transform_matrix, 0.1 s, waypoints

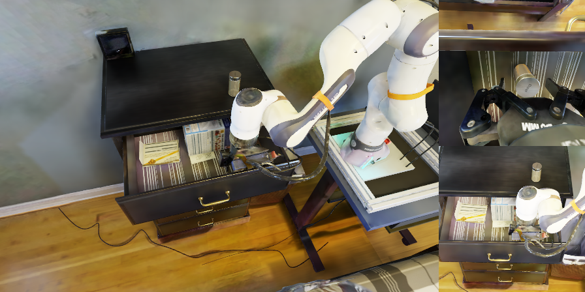R 578 32 -127, 0 0 -100, 100 1 0, 88. Camera 785 508 658, -16 -59 -79, -97 24 2
matrix: -0.009 1.000 0.001 0.578 1.000 0.009 -0.001 0.032 -0.001 0.001 -1.000 -0.127; gripper: 0.088

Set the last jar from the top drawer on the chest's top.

matrix: -0.010 1.000 -0.002 0.578 1.000 0.010 -0.009 0.032 -0.009 -0.002 -1.000 -0.127; gripper: 0.048
